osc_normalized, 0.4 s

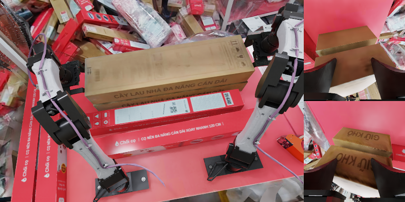R 391 -388 148, 30 4 -95, -95 6 -30, 86. L 422 314 151, 29 -8 -95, 96 -1 30, 85. Camera -109 30 853, 47 2 -88, -16 -98 -10

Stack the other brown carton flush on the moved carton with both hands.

[0.029, 0.094, -0.136, 0.077, 0.007, 0.048, -0.98, 0.013, -0.094, -0.141, -0.068, 0.013, -0.049, -0.99]
